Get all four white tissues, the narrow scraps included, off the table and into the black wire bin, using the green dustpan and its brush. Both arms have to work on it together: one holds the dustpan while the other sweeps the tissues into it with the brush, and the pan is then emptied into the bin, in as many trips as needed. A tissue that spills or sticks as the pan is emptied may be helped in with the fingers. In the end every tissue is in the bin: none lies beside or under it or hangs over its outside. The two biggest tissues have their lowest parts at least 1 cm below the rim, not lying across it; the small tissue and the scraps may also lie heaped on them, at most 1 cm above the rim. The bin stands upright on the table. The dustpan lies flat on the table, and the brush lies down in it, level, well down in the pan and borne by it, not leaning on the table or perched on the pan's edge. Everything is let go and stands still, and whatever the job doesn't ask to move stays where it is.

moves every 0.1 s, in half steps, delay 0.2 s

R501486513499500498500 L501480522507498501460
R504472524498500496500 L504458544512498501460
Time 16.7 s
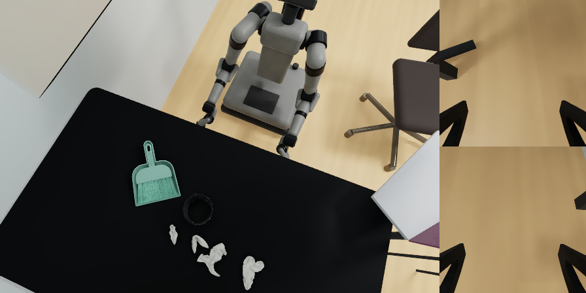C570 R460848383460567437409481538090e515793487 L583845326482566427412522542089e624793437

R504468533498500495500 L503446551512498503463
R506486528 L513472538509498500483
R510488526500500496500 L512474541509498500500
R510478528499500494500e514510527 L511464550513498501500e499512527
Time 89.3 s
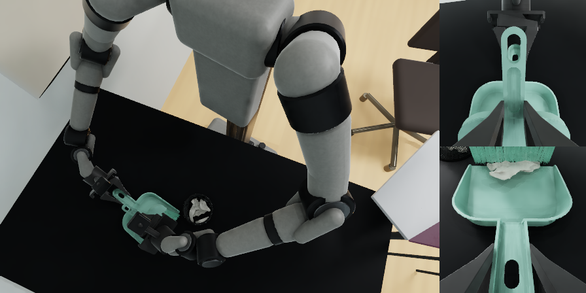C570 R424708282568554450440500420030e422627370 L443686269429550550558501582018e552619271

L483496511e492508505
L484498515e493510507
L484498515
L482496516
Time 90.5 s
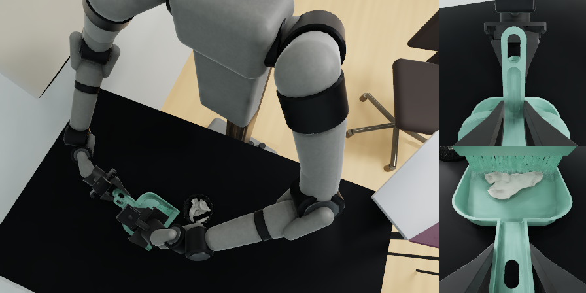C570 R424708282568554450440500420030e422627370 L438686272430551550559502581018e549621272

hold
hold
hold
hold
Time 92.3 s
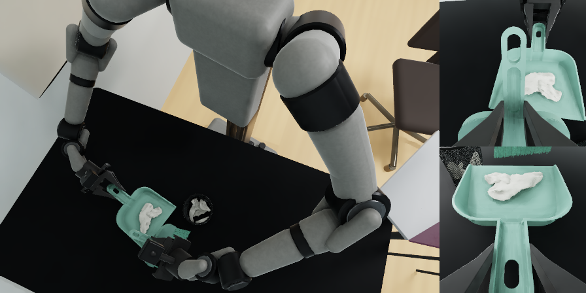C570 R422696285576541449441509420030e419623374 L458676248423551538545501589018e563610269

R508442523519496478490 L501494497
R516444542522494479490 L499494498
R516454550520494487490 L499494498
R519470545517496489490 L499494498
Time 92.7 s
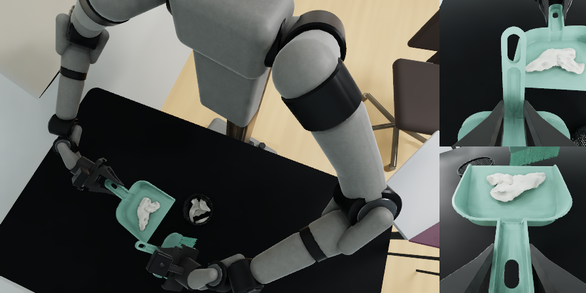C570 R425687289582536455446524420030e416617377 L460676245422552536543501590018e566608269

R528474546517496489490 L499496498
R533468548518496488490 L501496497
R529472541515496490490 L501496497
R533474529512498500490 L501496497
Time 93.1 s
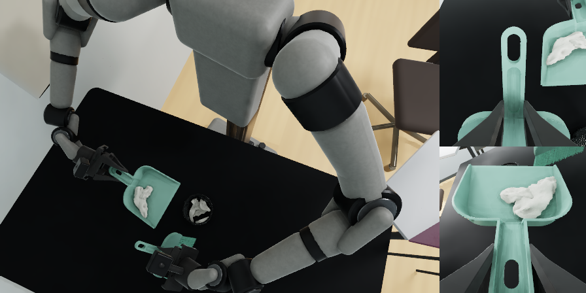C570 R432683299587534464453540421030e413608383 L460676245422551536542501591018e566608269

R542476520511498502490
R542478513508498502490
R529484505506500506490
R523486499503500508490
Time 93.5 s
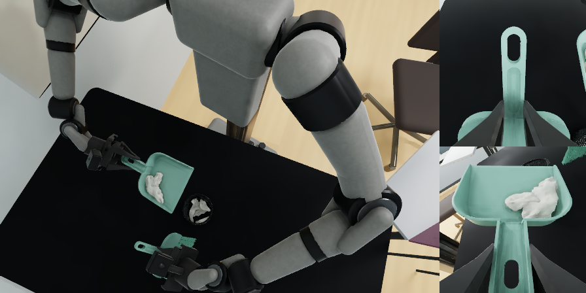C570 R442679306589535471457547423030e411601387 L460675245422551536542501591018e566608269

R521488496502500506490
R513494498502500506490
R512494500
R511494498502502506490
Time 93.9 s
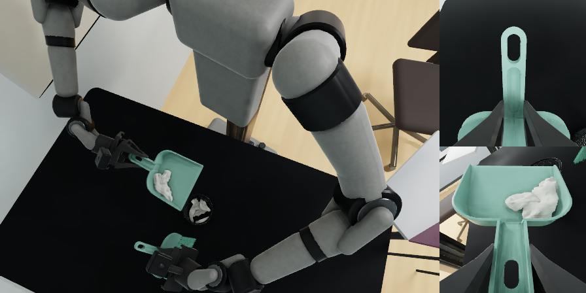C570 R447677306589537473456547423030e411598388 L460675245422551536542501591018e566608269

R509494496502502506490
R509494496
R508494497501500504490
R503496498
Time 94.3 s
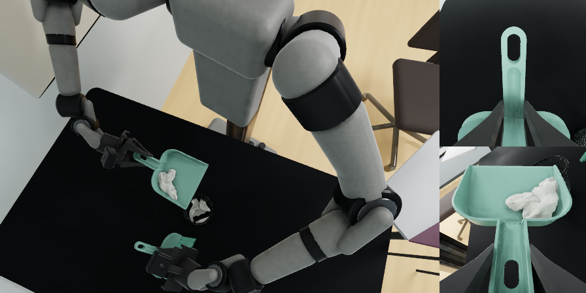C570 R450677307588539473456547424030e411597388 L460675245422551536542501591018e566608269

R499496496
R494496494
R494496494
R494496494
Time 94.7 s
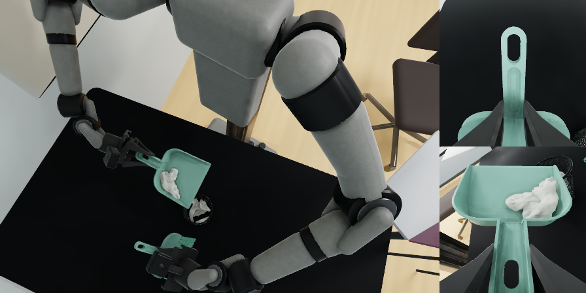C570 R451677307588540474456547423030e411597388 L460675245422551536542501591018e566608269

R496496493
R498496497
hold
hold
hold
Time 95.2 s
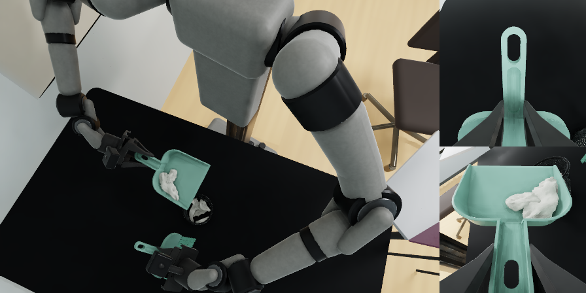C570 R451676307587541473455547424030e410596388 L460675245422551536542501591018e566608269

hold
R500486488507500510490
R500472481514498517490
R501458476512498523490
R500460478512498526490
R511464488514498525490
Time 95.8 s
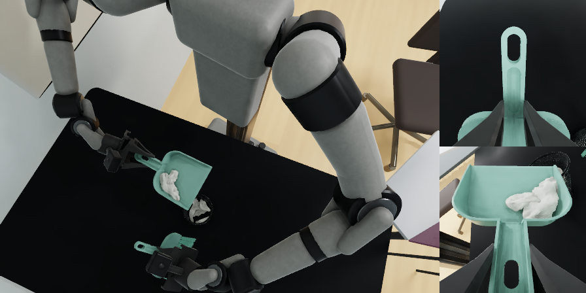C570 R451672303583551477450548427030e410592387 L460675245422551536542501591018e565608269

R516464487513500523490
R516462485513500523490
R518462484513498523490
R526460478511498521490
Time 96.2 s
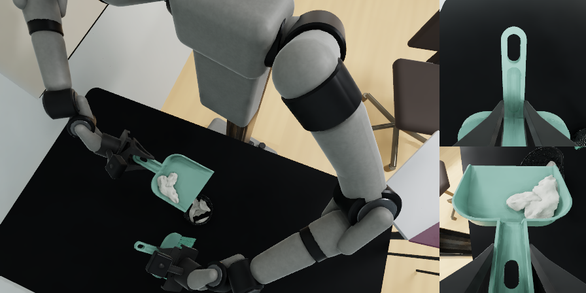C570 R453666302572567484442546433030e408586384 L460675245422551536542501591018e565608269

R532460477510498520490
R534462478510498520490
R535464477510498520490
R537466476511498521490e499500429
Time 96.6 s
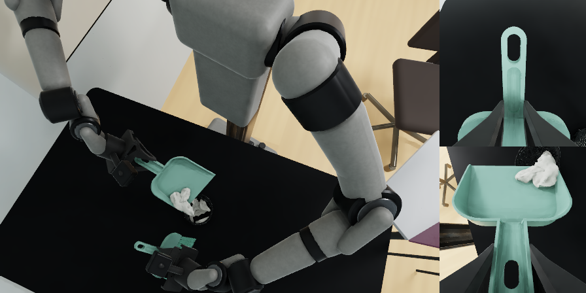C570 R457660299560580491434542437030e408585377 L460675245422551536542501591018e565608269

R539466475513498520490e503498420
R520476480507498510490
R505488482
R499500496
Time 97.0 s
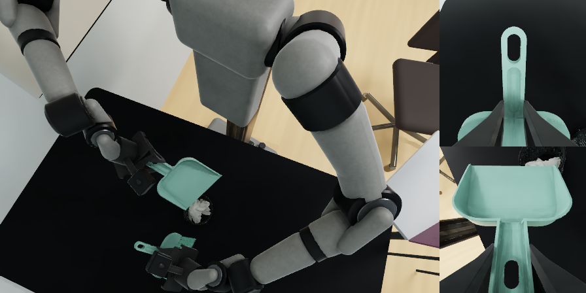C570 R463654296549587498430538440030e407586368 L460675245422551536542501591018e566608269

hold
hold
hold
hold
hold
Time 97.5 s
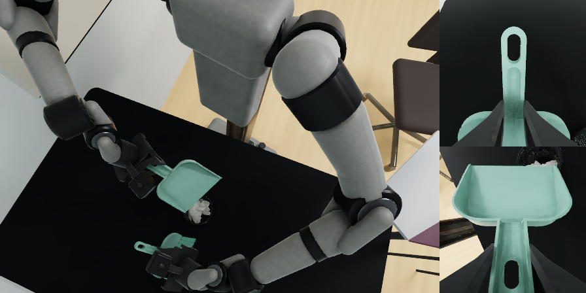C570 R463654296549587498430538440030e408585366 L460675245422551536542501591018e566608269

hold
hold
hold
R477508512488500496490
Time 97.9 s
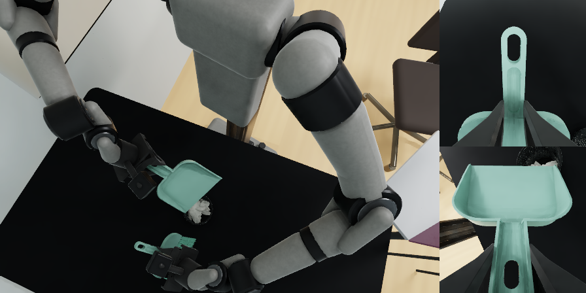C570 R463654295549587498430538440030e408584369 L460675245422551536542501591018e566608269

R453518526476500492490
R444522539483502496490
R447524544484500494490
R455518537474498489490e517444570
R452522541484500494490e518448553
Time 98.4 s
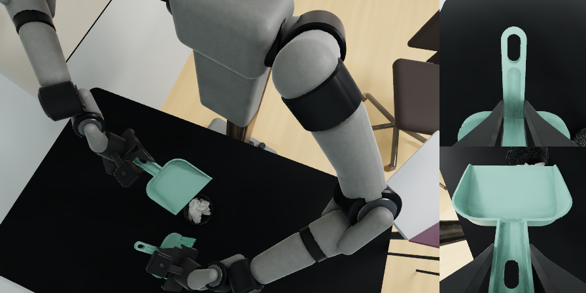C570 R455657298555582483433532433030e408578380 L460675245422551536542501591018e565608269

R442526540485502495490
R439516523472500494490
R447522532482502495490
R453540531486504497490
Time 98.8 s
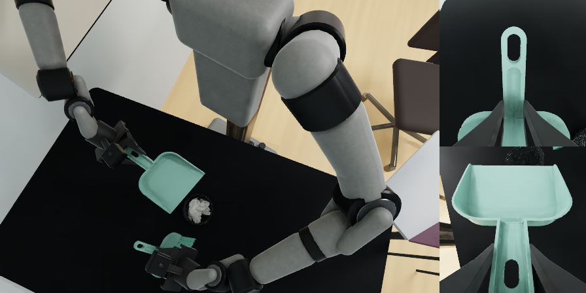C570 R445660304561574470436523427030e411572390 L460675245422551536542501591018e565608268

R460546516480502494490
R459550515483502497490
R458552513484504498490
R465550501479502497490
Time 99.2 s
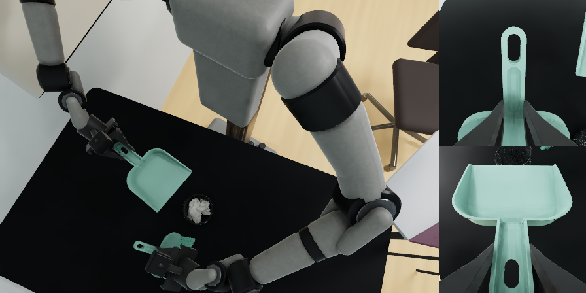C570 R435670310562568461435518427030e411574392 L459675245422551536543501590018e565608268

R465556501479504497490
R471562503482504498490
R476564499482504498490
R479558497483504497490
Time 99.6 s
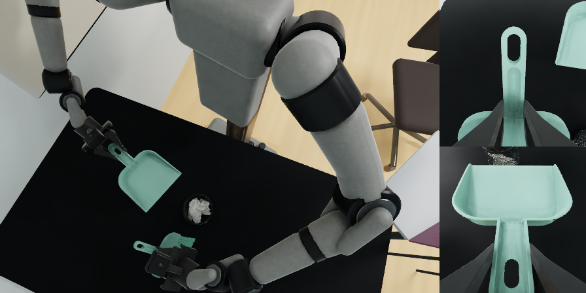C570 R428680310563561452434508425030e411584391 L459675245422551536543501590018e565608268

R493564497488502496490
R505568497491500497490
R513566494492500496490
R515538497
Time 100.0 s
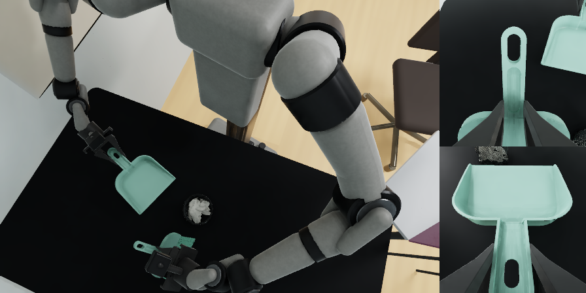C570 R423693310562555445433502426030e411597389 L459675245422551536543501590018e565608268

R509530496
R503528493496498501490
R504532492
R513528498498498497490
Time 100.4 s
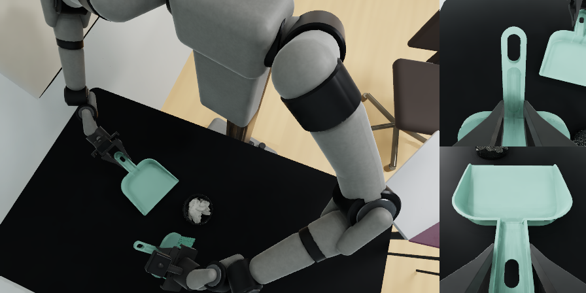C570 R423701310562554443432500426030e413606387 L459675245422551536543501590018e565608268

R511522498
R505510497
R505508497
R505510497
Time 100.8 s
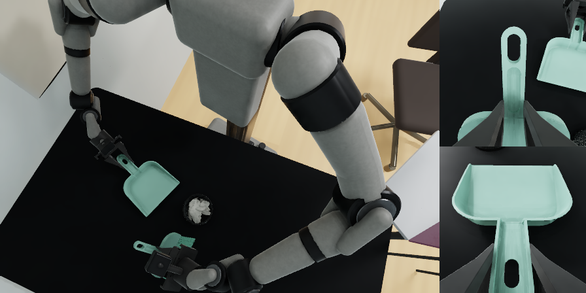C570 R424705310563553443433501426030e415611386 L459675245422551536543501590018e565608268

R503514498
R506514498
R505514497
R505506497
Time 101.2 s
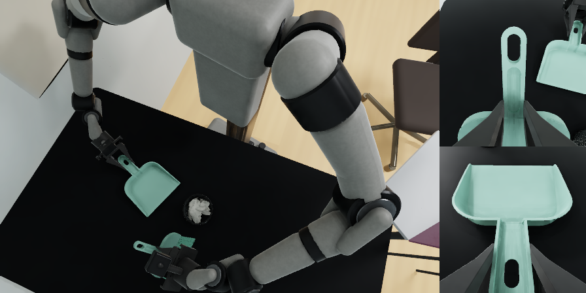C570 R424708310563553443433501426030e416613385 L459675245422551536543501590018e565608268

R505502497
hold
hold
hold
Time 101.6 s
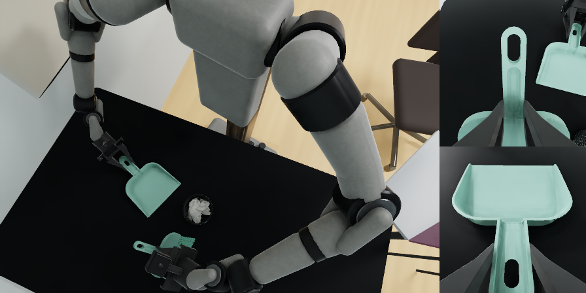C570 R425709310564552443433501426030e416615384 L459675245422551536543501590018e565608268

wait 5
R500498500499500498530 L477502520497504495490
R500498500500500500530 L456504539493508490490
R500498500500502500527 L438502555491510489490
R499498498500502500508 L456496538494508494490
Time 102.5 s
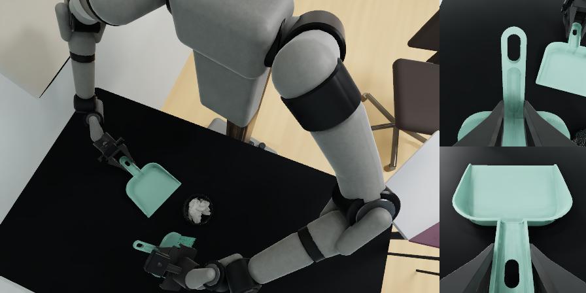C570 R425709310564552443434501425052e417615384 L457676248425554537544500590018e564608268

R501496497 L461500532493506493490
R501496497 L457508537492508488490
L443506552492510488490
L454496539494508494490
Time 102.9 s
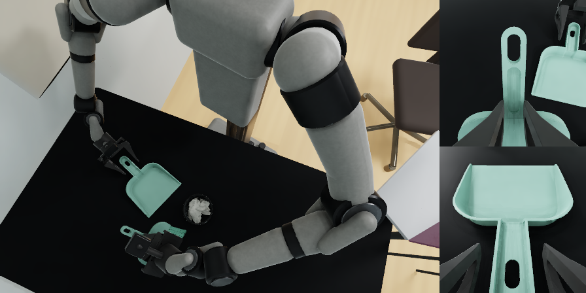C570 R425709310564552444434501425059e417615384 L449677255430561538548501588018e558609267

R488488510494500494500 L465500537492506491490
R477476520489500490500 L467512545487506484490
R471474526488500489500 L463514557487510484490
R472474530493500493500 L462506566487512487490
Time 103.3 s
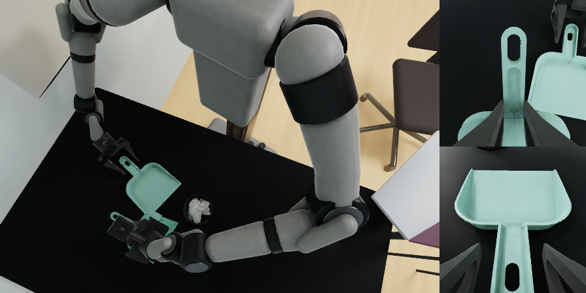C570 R423706310566547441434500425059e417615385 L441679263437568538552501586018e551610266

R468474535497500495500 L473512561484508482490
R467474533 L480516558485506484490
R460474533 L477514560486508485490
R462472537 L477516560484508482490
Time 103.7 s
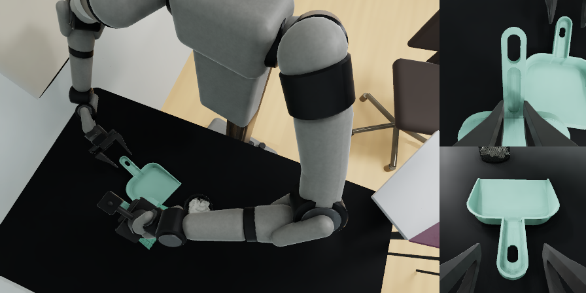C570 R418701315568542440434500425059e416614386 L436682277448577536557501582018e542611266

R462474534 L478514557485508484490
R462474537 L480518558485508484490
R460470538 L488528551480508480490
R464476536 L490526547484508482490
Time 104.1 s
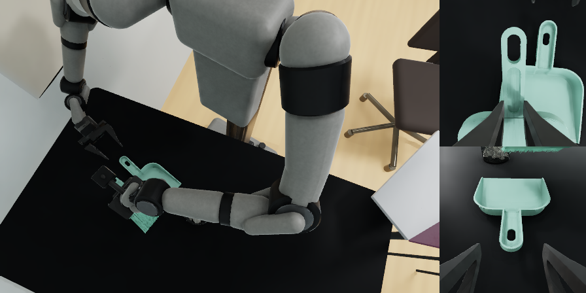C570 R412696321568542440434500425059e415611388 L432686289459586531561501579018e532612268

R478486521 L489526550486506485490e449516524
R494496509 L496534541482504483490e449518528
R501498504 L502536544485506484490
L502534539488506489490
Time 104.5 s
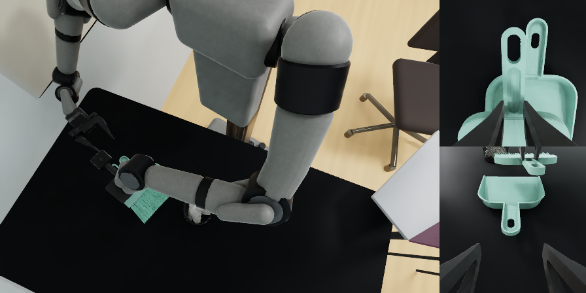C570 R407693325567542440433500425059e414608390 L431692298472593522564501577018e522614272

L499528520490504492490
L502528513491502494490
L503524512494502494490
L502520506
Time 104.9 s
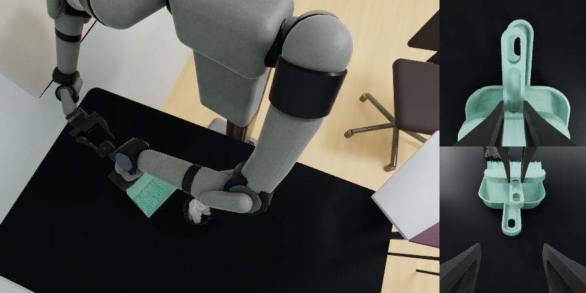C570 R408693325568542440434500425059e414608390 L431698304479596518567501575018e516617276

L502518499
L502518496
L502520499
L500518500
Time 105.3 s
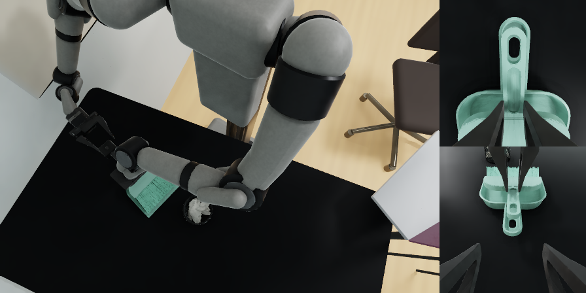C570 R408693325568542440434500425059e414608390 L431701305481597517566500575018e514618278

L501516502
L500510500
L500506500
hold
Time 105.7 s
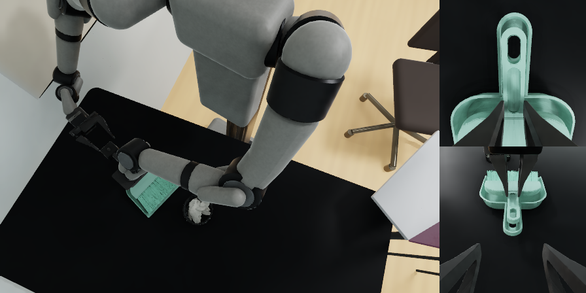C570 R408693325568542440434500425059e414608390 L431704305481597517566500575018e514619279

hold
hold
L500504500493502500490
L499504503493504500490
L501502504
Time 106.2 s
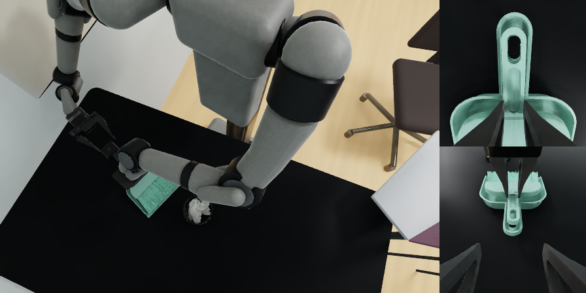C570 R408693325568542440434500425059e414608390 L431704305480597516567502574018e514619279

L501502497
L502508496
L502512496
L502512499
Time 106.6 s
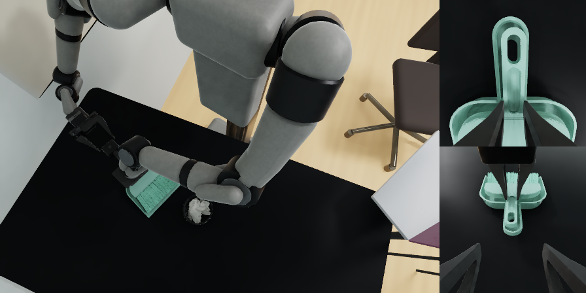C570 R408693325568542440434500425059e414608390 L431705305481597515568502573018e513619280

L500510500
L498506501
hold
hold
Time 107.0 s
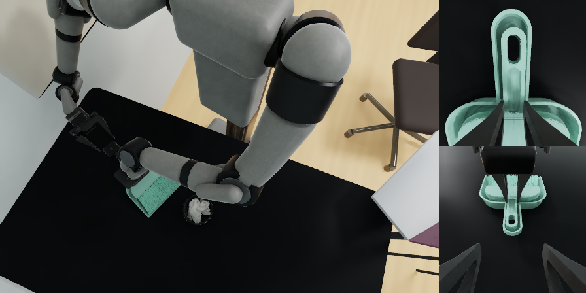C570 R408693325568542440434500425059e414608390 L431707305481597515568502574018e513620280

hold
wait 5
L503502498500500500523
L503502498500500500523
L502500499500500500520
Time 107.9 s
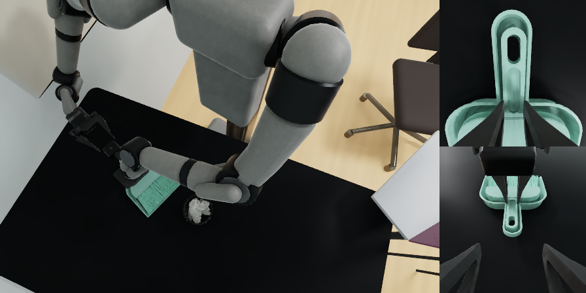C570 R407693325568542440434500425059e414608390 L431707306480597514568503573019e512620280

hold
hold
hold
hold
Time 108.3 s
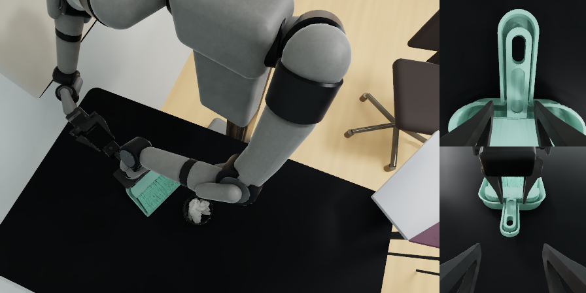C570 R407693325568542440434500425059e414608390 L430707305480597514568504573038e513620280

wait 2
L500474500
L500450500
L496436498
L496436498
L501440494
L499438496
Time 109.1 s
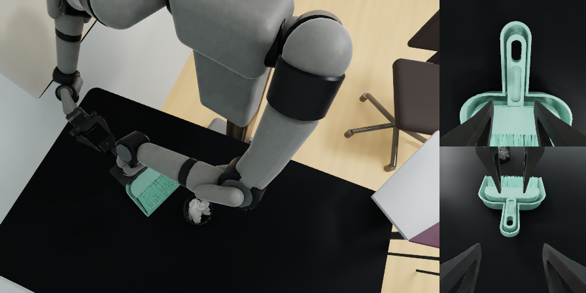C570 R407693325568542440434500425059e414608390 L431697306480597514569504573038e513617277

L496458493
L496480493
L499494496
L501496497
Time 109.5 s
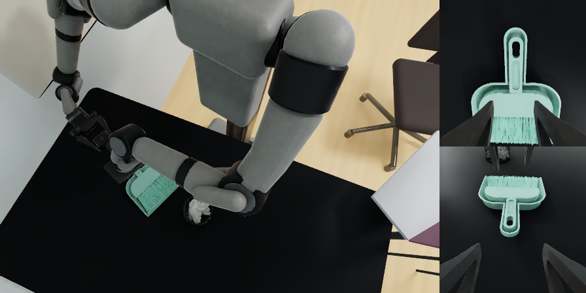C570 R407693325568542440434500425059e414608390 L430690306479597513569505572038e514613275

L500496500
L500496500
L499496498
L499496498
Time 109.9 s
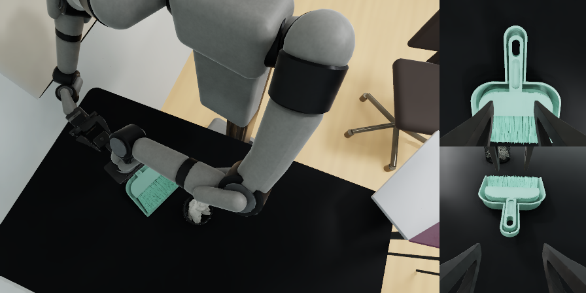C570 R407693325568542440434500425059e414608390 L431690306480597514569504573038e514613275

hold
hold
L498496501
L498496501
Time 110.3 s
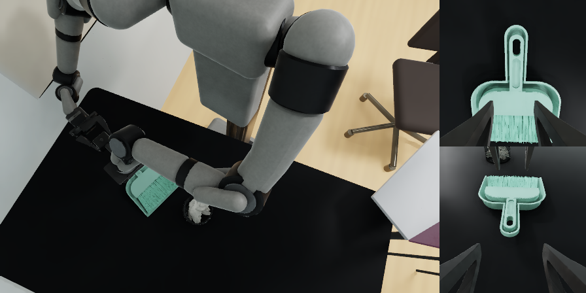C570 R407693325568542440434500425059e414608390 L431690306480597514568504573038e514613275

hold
hold
hold
hold
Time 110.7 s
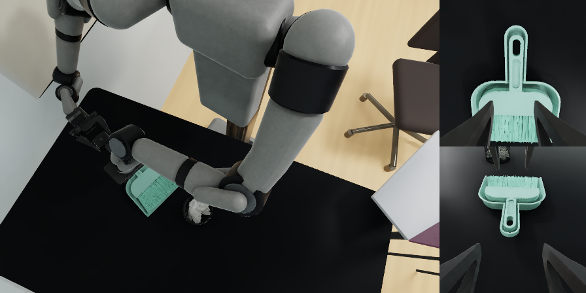C570 R407693325568542440434500425059e414608390 L431690306480597514568504573038e514613275

hold
hold
hold
hold
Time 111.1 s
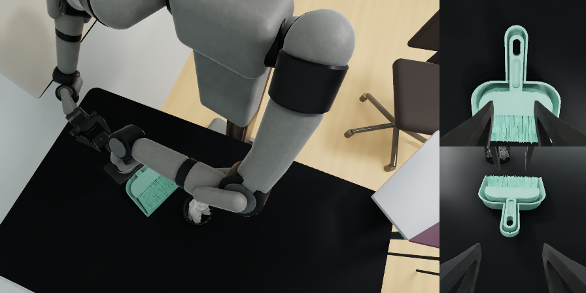C570 R407693325568542440434500425059e414608390 L431690306480597514568504573038e514613275

hold
hold
hold
hold
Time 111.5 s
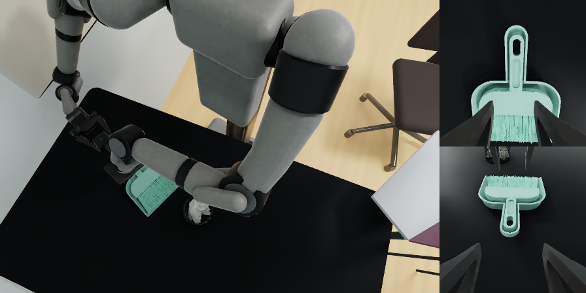C570 R407693325568542440434500425059e414608390 L431690306480597514568504573038e514613275

done
